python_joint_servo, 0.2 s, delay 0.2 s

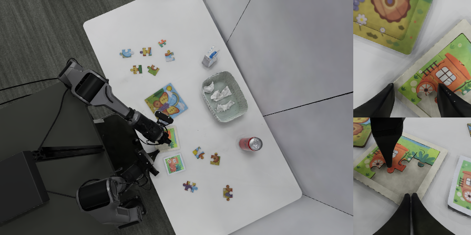R joints 84 114 -9 60 -59 8, 179 -127 16, 77 25 -58, 32 -95 1, 0. L joints -55 127 -89 1 56 -92, 219 -53 18, 1 0 -100, 54 -84 0, 46. Camera 275 -124 1032, 5 10 -99, 91 -40 1
right.servo_j([1.459, 1.987, -0.149, 1.054, -1.027, 0.136])
right.gripper.move(0.000)
left.servo_j([-0.966, 2.218, -1.546, 0.026, 0.983, -1.608])
left.gripper.move(0.046)

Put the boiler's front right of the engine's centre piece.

right.servo_j([1.456, 1.985, -0.150, 1.058, -1.002, 0.135])
left.servo_j([-0.953, 2.177, -1.544, 0.021, 1.021, -1.564])
left.gripper.move(0.054)
